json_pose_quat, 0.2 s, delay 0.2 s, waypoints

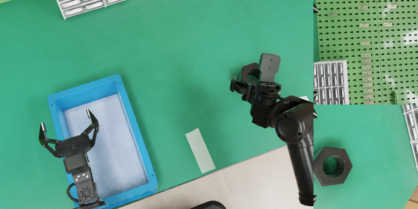R 520 -367 98, 64 -31 -71, -45 -89 -2, 107. L 545 195 265, 99 -1 16, 0 -100 -7, 107. Camera 164 82 1089, 36 -13 -92, -34 -94 0
{"right": {"position": [0.520, -0.367, 0.098], "rotation": [0.081, 0.897, -0.219, 0.375], "gripper": 0.107}, "left": {"position": [0.545, 0.195, 0.265], "rotation": [0.023, -0.646, 0.026, -0.762], "gripper": 0.107}}

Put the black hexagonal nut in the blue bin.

{"right": {"position": [0.518, -0.381, 0.090], "rotation": [0.083, 0.901, -0.232, 0.356]}}
